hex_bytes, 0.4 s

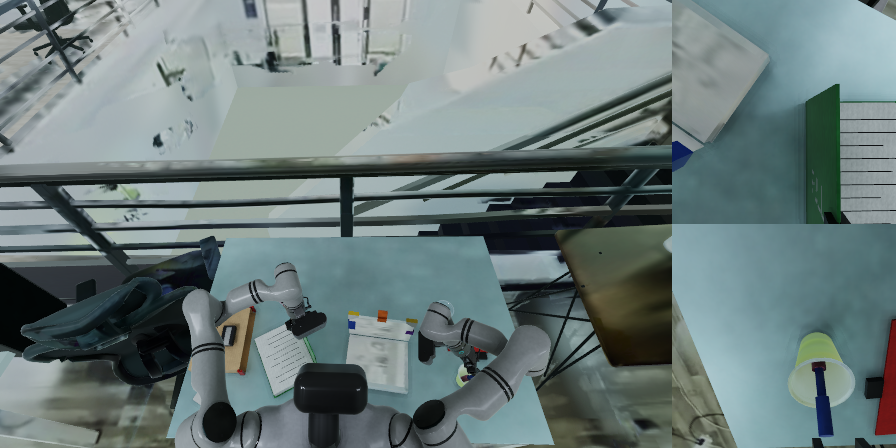R 405 1068 277, 54 83 -13, 15 6 99, 31. L -144 1034 391, 0 100 0, -89 0 -45, 3. Camera 1233, -2 78 62, 100 3 0

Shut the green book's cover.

8117F586F8057E37FB7E780F8047FE7F5802AC1FFF
